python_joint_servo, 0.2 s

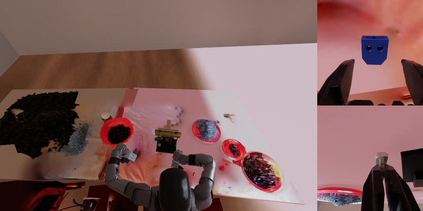R joints -79 -34 97 -1 -38 23 66, 318 -77 31, 45 -19 -87, 37 93 -1, 4. L joints -43 72 -39 27 15 -25 -77, 260 304 48, 0 1 -100, -93 35 1, 57. Camera -116 58 1077, 65 3 -76, 6 -100 1
right.servo_j([-1.375, -0.589, 1.686, -0.021, -0.665, 0.396, 1.159])
right.gripper.move(0.004)
left.servo_j([-0.748, 1.265, -0.677, 0.478, 0.259, -0.431, -1.343])
left.gripper.move(0.057)

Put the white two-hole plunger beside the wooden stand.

right.servo_j([-1.363, -0.580, 1.686, -0.012, -0.672, 0.407, 1.143])
right.gripper.move(0.000)
left.gripper.move(0.058)
